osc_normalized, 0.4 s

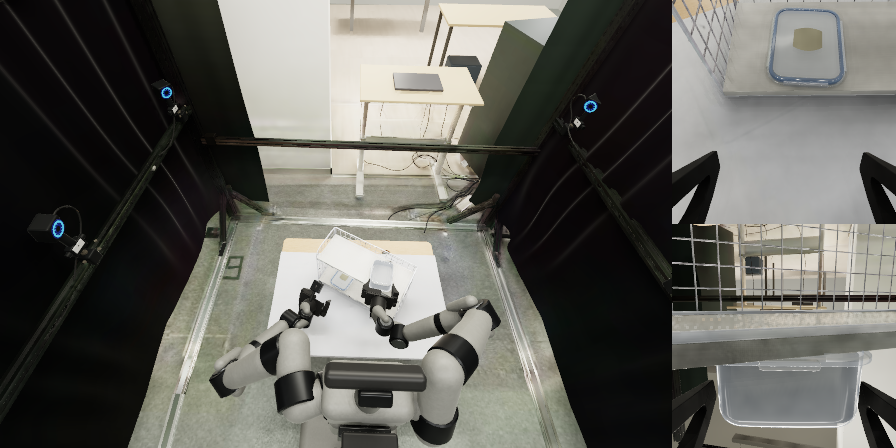R 426 -95 234, 94 -18 -27, 19 98 0, 89. L 428 151 86, 68 -38 -63, -48 -88 1, 89. Camera -111 67 1291, 62 2 -79, 4 -100 0

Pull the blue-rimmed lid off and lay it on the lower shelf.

[-0.090, 0.010, 0.075, -0.003, 0.035, -0.008, -1.00, 0.000, 0.000, 0.000, 0.000, 0.000, 0.000, -0.99]
